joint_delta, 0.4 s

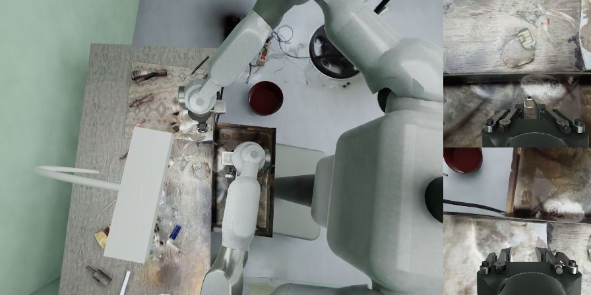R joints 26 46 -88 92 -36 40 -49, 466 -185 172, 5 2 -100, -22 98 1, 43. L joints 2 -74 70 -100 -135 -9 -84, 338 -42 147, 22 6 -97, 15 -99 -2, 19. Camera 349 35 1105, 3 -15 -99, -98 -18 0

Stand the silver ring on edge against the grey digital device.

R500500500500500500500501 L420539639429634559605493
